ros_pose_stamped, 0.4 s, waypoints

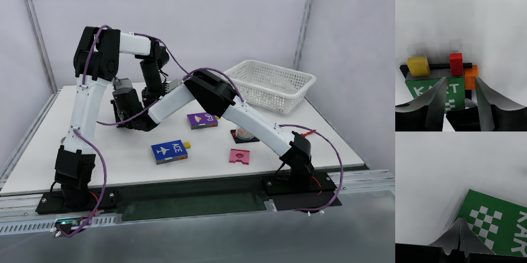R 405 233 47, 94 31 -16, 31 -95 -3, 3. L 382 117 57, 0 -17 -99, -100 2 0, 37. Camera -575 52 607, 82 -9 -56, -11 -99 0
right_pose: {position: {x: 0.4055, y: 0.2334, z: 0.0470}, orientation: {x: -0.753, y: -0.110, z: -0.639, w: 0.114}}
right_gripper: {position: 0.0028}
left_pose: {position: {x: 0.3824, y: 0.1172, z: 0.0568}, orientation: {x: 0.698, y: -0.712, z: 0.059, w: 0.059}}
left_gripper: {position: 0.0371}

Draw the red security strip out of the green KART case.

right_pose: {position: {x: 0.4015, y: 0.2329, z: 0.0336}, orientation: {x: -0.761, y: -0.127, z: -0.628, w: 0.107}}
right_gripper: {position: 0.0032}
left_pose: {position: {x: 0.3895, y: 0.1162, z: 0.0423}, orientation: {x: 0.700, y: -0.709, z: 0.064, w: 0.055}}
left_gripper: {position: 0.0369}
